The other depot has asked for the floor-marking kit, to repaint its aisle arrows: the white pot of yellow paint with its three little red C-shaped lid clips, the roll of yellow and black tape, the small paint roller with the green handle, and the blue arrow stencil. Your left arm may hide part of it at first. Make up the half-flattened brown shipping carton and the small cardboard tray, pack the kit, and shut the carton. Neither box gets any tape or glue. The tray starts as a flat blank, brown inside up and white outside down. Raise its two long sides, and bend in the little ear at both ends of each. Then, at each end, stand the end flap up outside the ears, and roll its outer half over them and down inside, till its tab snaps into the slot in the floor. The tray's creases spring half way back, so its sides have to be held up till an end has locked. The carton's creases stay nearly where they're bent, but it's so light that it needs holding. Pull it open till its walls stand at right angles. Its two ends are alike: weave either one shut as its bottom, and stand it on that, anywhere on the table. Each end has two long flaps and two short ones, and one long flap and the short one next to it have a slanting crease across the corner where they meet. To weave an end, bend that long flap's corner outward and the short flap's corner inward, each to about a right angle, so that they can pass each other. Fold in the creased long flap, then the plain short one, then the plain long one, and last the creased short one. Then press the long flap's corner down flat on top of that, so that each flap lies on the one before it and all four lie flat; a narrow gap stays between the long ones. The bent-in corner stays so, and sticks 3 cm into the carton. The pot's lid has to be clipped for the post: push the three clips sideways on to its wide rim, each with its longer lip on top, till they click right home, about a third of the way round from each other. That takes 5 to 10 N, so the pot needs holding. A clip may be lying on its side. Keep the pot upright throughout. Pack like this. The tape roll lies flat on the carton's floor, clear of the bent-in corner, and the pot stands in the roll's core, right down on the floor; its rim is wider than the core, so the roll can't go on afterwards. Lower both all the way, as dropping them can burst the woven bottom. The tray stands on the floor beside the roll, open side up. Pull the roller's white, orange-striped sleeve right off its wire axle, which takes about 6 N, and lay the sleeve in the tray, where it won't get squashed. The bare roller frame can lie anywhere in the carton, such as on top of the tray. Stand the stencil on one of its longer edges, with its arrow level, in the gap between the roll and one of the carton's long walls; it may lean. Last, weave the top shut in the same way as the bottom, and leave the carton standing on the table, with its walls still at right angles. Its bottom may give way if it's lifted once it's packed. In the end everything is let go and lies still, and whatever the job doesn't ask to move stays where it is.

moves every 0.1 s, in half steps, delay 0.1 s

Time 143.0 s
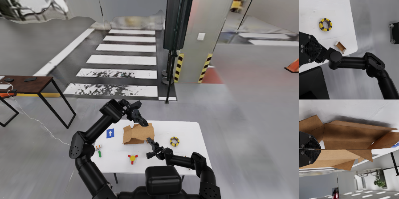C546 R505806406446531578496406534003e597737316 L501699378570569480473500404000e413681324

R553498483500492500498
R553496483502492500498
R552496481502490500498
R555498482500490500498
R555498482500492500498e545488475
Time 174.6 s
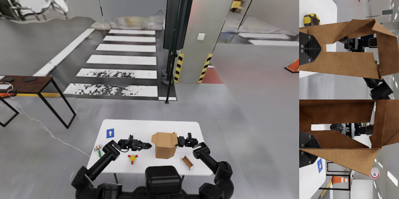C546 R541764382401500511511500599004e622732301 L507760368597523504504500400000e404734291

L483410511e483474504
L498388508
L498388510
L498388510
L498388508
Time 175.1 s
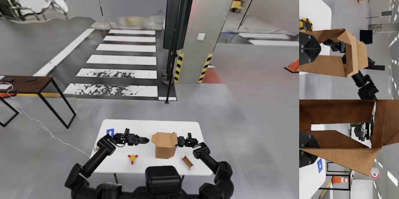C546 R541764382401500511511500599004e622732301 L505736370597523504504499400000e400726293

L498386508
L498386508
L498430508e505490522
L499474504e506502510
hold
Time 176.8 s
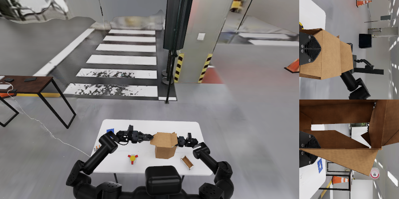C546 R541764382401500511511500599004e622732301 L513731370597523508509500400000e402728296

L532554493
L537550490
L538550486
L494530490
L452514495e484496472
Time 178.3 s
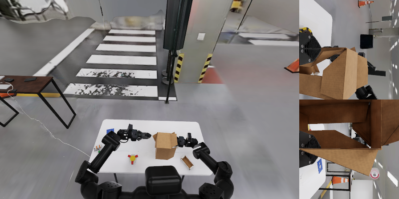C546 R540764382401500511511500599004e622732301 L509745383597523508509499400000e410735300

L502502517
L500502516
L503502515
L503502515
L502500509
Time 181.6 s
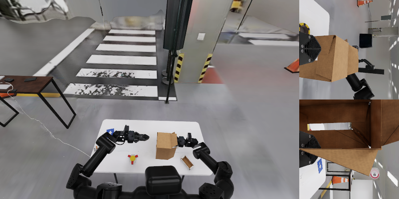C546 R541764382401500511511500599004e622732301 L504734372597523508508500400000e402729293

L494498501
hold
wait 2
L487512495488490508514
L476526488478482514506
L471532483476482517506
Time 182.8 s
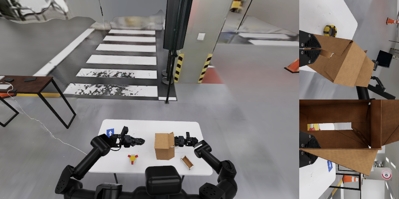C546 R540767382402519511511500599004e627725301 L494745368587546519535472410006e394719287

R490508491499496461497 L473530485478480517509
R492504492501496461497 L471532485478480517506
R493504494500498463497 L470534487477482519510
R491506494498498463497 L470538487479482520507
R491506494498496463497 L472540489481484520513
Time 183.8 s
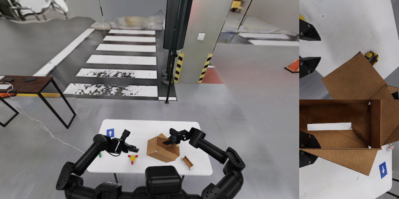C546 R538775380439579507507497600004e628707310 L478768361555581521573466440041e395717292

R489504493499498479497 L485542493492494517512e501490515
R490506498500498482497 L485544493496498518522e501490513
R497518495498500473497 L472556498498494526519
R487512493499496477497 L483552492495496521514
R491514494499496477497 L485554494495496521524
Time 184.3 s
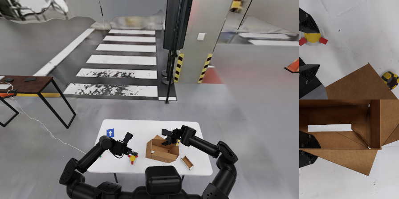C546 R535778378457590505505497600004e620705319 L473781360537591520581479446069e397717297

R495524495498500471497 L476562497496496526520
R489520493499498477497 L483556492495496521515
R491526496499498477497 L481556492497496522524
R495538497500500473497 L479564495496496526520e518512521
R486534491499498477497 L483558492495496521516e518510521
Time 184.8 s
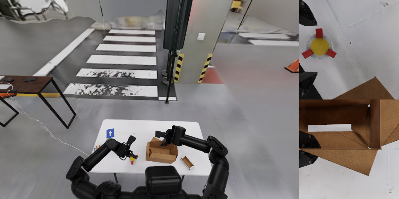C546 R533785377479598504504497600004e608704328 L467796359515597519587496450101e401721300

R487546493499500479497 L493528496498498510507
R487560495499500479497 L498506500
R480572487499498479497
R492548490499500487497
R494546492498500491497
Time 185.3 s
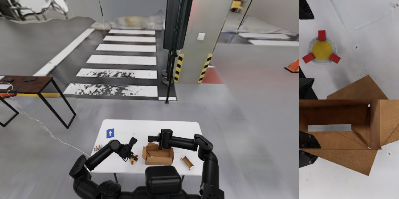C546 R529797374494600503502497600004e594707333 L466799359511598518587499451108e402722302

R497558497498502491497
R494564490497500493497
R501554496
R504530501500500500515 Le497490503
R502512498500500500515 Le497490503
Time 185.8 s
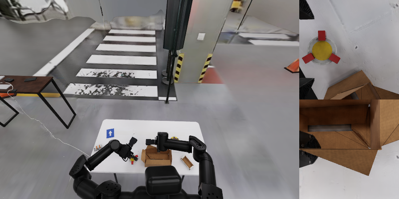C546 R528809374498600503502497600005e588712333 L466799359511598518587499451108e402722302

R502502498500500500513
R502502498500500500505
hold
hold
hold
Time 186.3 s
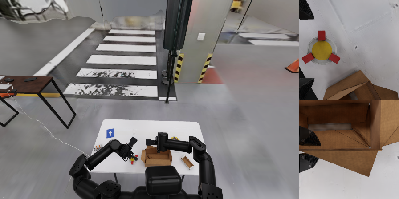C546 R529809374498600503502497600017e588712333 L466799359511598518587499451108e402721303

hold
R500470500
R500440500
R497428505
R497428503
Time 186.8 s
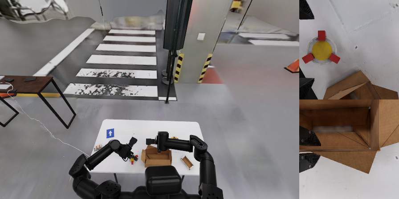C546 R529800374499600503502497600017e590708334 L466799359511598518587499451108e402721303

R498426502
R497428503
R497434485500500500505
R497436467498500500505
R495460476
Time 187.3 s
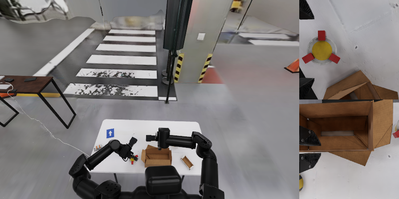C546 R529784371499600502503498600020e591701335 L466799359511598518587499451108e402721303

R495492466498500500512e500490500
R499516440497500497511e500510498
R495510450497498497508
R494532472498498502512 Le497490503
R496554491500500502510 Le497488503
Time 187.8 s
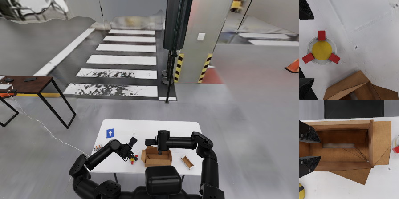C546 R528786362500600501502499600033e592701335 L466799359511598518587499451108e402721303

R499560487498500500526
R500550490498500500521e492516498
R497538487498500500539e494506501
R502530490500502500530
R499528487500500500540
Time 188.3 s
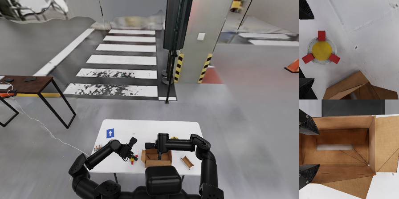C546 R528797360500600501502499600076e591706334 L465799359511598518587500451108e402720303

R500528484498500500532
R498516491498500500522
R499506496500500500510e497492503
R500472500500500500494e500468508
R499442504500500500491
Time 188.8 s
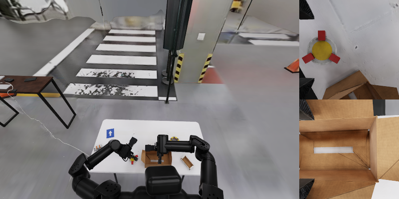C546 R528800357500600500502500600107e591707334 L466799359511598518587499451108e402720303

R498434508502500500492
R497458503
R498468500500500500490
R500468498498500500491e499454506
R498466502500498502493e499446506
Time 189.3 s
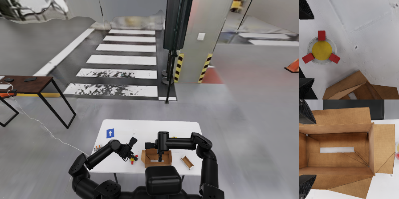C546 R528788356500600499502501600093e592700335 L466799359511598518587499451108e402720303

R501470513
R501478504
R500482500
R500484498e495462503
R500482500e493456503
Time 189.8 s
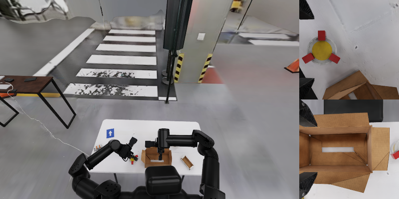C546 R528783357499600499502501600091e592692336 L466799359511598518587499451108e402720303

R504482509
R501488504
R498494500e494478501
Re494480501
R501498504
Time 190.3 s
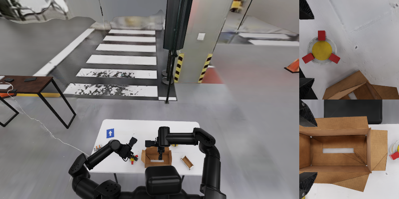C546 R528781358500600500502500600091e591686336 L466799359511598518587499451108e402720303

hold
hold
hold
hold
R518498519502516502495 L503530505
R536496539503530505495 L504560509
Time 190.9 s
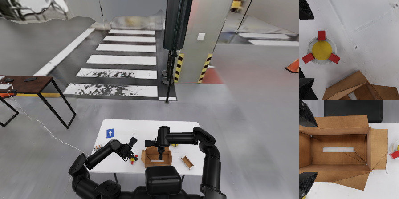C546 R529781359499600500505500600090e592685335 L465801360511598519587500451108e402721303

R533496536503524503500 L506552501
R531496534501524504494e520482492 L506548501498502500500
R540496540503532507495e527478490 L506556508
R561494563507542504492 L504562499498500502495
R555494556503540505494 L503558497498500502495
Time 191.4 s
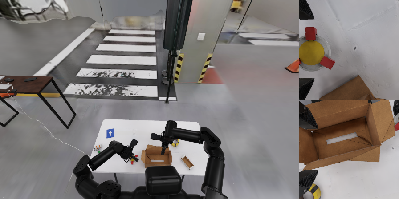C546 R539779370495600504533497594082e599685333 L466815362510598519587500450108e405725304

R550494552503538507491 L503528497500500500482
R551494555505538507493e525490487 L501500494500500500484
R551496553503540507491e523486489 L501492496500500500476
R559496557505540505494 L500496500500500500483
R555502554505538505491 L500500500500500500488
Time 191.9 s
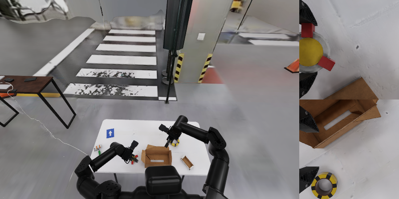C546 R552778383492599509563498578070e605686331 L467818361510598518587500450091e406727303

R550510550503538507493 L500500500500500500488
R543522547503536507490 L500500500500500500488
R545534543503536505493
R538552531502530502490e498526502
R529564525500524502493e491530504
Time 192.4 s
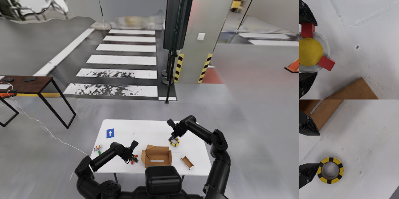C546 R562784395490598515583500555058e608690329 L466818361510598518587500450091e406727303

R525562516498518500495
R516554510498514500492
R510544509500510500493
R507538504500508500494
R509532504500506498500
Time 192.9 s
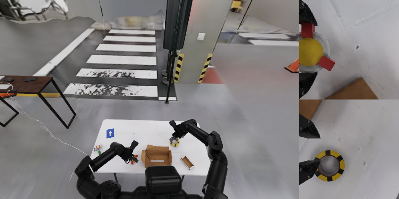C546 R566797398492598516589500545048e606696330 L466818361510598518587500450091e406727303

R507526504498506498500
R504522501
R504518501500504500500
R506516501
R506516501500504500500
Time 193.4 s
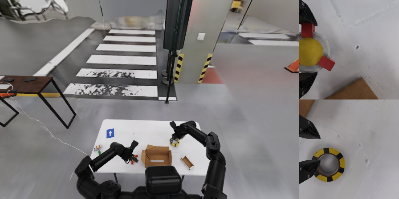C546 R567801399493598516591500542047e604699331 L466818361510598518587500450091e406727303

R505516503
R502514500
R502506500
hold
hold
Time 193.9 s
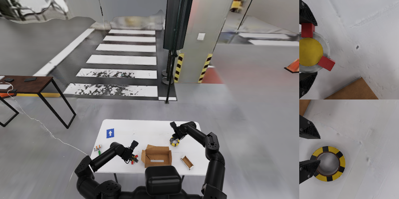C546 R568804399493598516591500541047e602701331 L466818361510598518587500450091e406727304

hold
R496524507 L500470500
R493544515 L500440500
R491556512 L501422506
R498536508 L498450508
R501532504 L499450504
R499538506 L498438500
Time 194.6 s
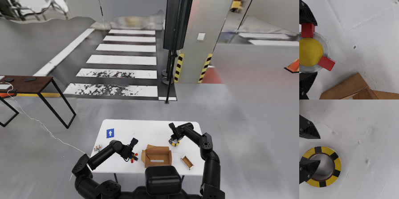C546 R566813403493598516591500541047e596706333 L466805360510598517587500451091e404722304

R495548503 L501422506
R500532502 L498450508
R502528500 L499452506
R504532501 L498438500
R499540496 L499428504
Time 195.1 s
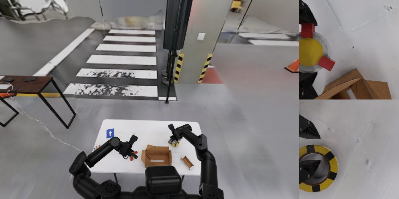C546 R566822403493598516591500541047e591710333 L467789360510598518587500451091e402717306

R500528498 L499452504
R500512498500502500462 L498464502
R502502500500502500462 L498464500
R500500500500500500471 L500464502
R500500500500500500488 L500472502
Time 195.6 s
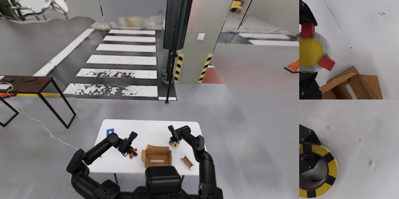C546 R566825403493598516592500540021e589713333 L467778361511598518587500451091e401712307

R498500500500500500488 L498478500e495476505
R498500500500500500488 L498482502e495474503
R500500498 L498482502
R500500500 L500484500
R498500500 L500484502
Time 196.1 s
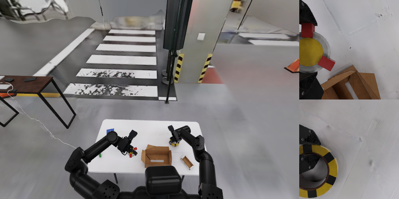C546 R566825403494598516592499540021e589713333 L467773361510598518587500450091e400708308

R500500500 L500484502
L498490502
hold
Le498488502
Le498488502
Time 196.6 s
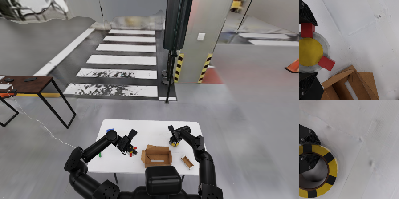C546 R566825403493598516592500540021e589713333 L467772361511598518587500450091e400706308

hold
hold
hold
hold
hold
hold
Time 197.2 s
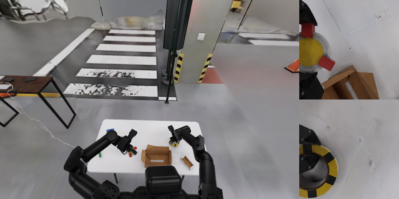C546 R566825403493598516592500540021e590712333 L466771361510598518587500450091e400705308

hold
R498454498502512500490
R499408496506524501490
R495376505509528504490
R485376501509528504490
